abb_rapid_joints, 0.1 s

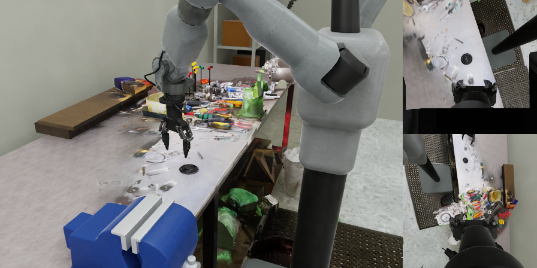R joints -39 -80 -3 94 74 24 -82, 285 -470 526, 32 -3 -95, 94 -8 32, 89. L joints 112 68 -63 -101 -54 21 47, 441 144 122, -1 -2 -100, -95 31 0, 85. Camera -16 1006 611, 36 -84 -40, -92 -39 0
T_ROB_R: MoveAbsJ [-39.4,-79.8,-2.6,93.5,73.6,23.9,-82.2], vmax, fine, tool0;
T_ROB_R: g_MoveTo 88.5;
T_ROB_L: MoveAbsJ [111.9,67.9,-62.5,-101.0,-53.5,21.4,47.0], vmax, fine, tool0;
T_ROB_L: g_MoveTo 84.9;

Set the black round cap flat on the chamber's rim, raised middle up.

T_ROB_R: g_MoveTo 89.4;
T_ROB_L: MoveAbsJ [110.4,66.3,-61.7,-101.5,-53.2,20.6,48.1], vmax, fine, tool0;
T_ROB_L: g_MoveTo 85.8;
